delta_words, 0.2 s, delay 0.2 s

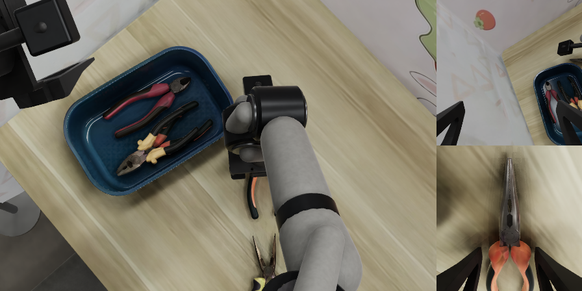R 65 1001 190, 1 100 -7, 100 0 8, 51. L -158 646 275, 59 61 54, 33 43 -84, 89. Camera 1017, 0 98 21, 100 0 0

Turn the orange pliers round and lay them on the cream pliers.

R away 1 tipaway 1 close 40
